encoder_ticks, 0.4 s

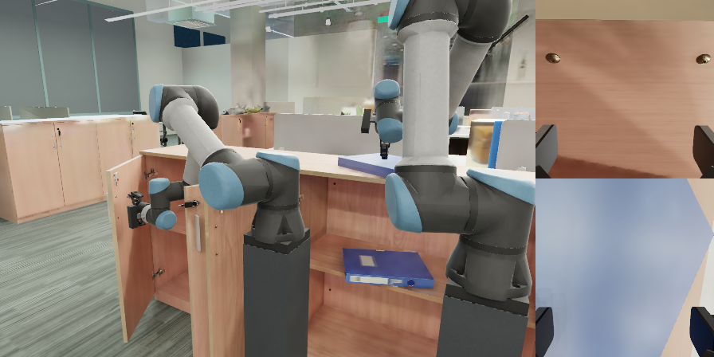R joints -156 -75 119 -177 -100 -80, 536 97 499, 69 12 -72, 71 13 70, 85. L joints -112 -27 88 -61 -282 90, 131 1071 219, 17 99 0, 0 0 100, 85. Camera -803 -215 678, 83 51 -22, 53 -85 0
279,1198,3402,29,911,1143,85,772,1742,3047,1355,-1161,3071,85

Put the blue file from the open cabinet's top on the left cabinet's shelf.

274,1213,3399,17,913,1141,85,772,1742,3047,1355,-1161,3071,85
